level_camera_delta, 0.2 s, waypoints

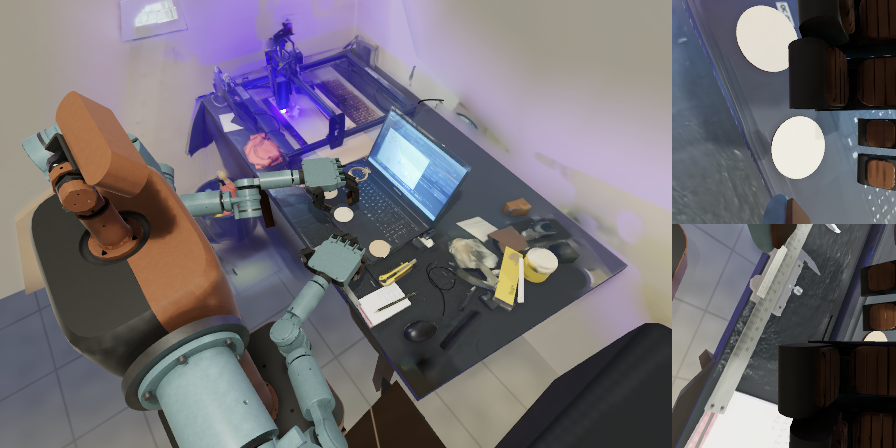R -2 902 558, 1 99 11, -83 7 -55, 63, tips -74 -67 113, -88 -140 119, -66 -154 116, -14 -82 62, 5 -92 53. L 6 881 748, 5 100 -8, 85 0 53, 51, tips -74 74 108, -81 135 114, -57 147 113, -12 82 61, 8 92 53. Camera 977, 0 79 61, 100 0 0

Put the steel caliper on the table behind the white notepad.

R498500503500500499502t500499499i500500500m500500500r500500500l500500499 L500501502501500500503t501500500i500500500m500500500r500500500l500500500
